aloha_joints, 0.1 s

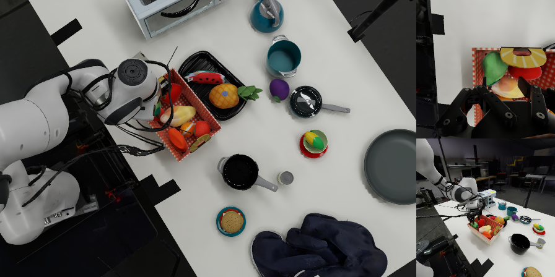R joints -8 -2 16 -149 -1 147 92, 435 55 119, 1 -1 -100, 99 11 1, 63. Camera 440 -251 1375, 6 9 -99, 84 -55 0
[-0.147, -0.042, 0.283, -2.602, -0.017, 2.567, 1.601, 0.72]

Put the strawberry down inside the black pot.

[-0.161, -0.114, 0.265, -2.629, -0.162, 2.576, 1.507, 0.71]
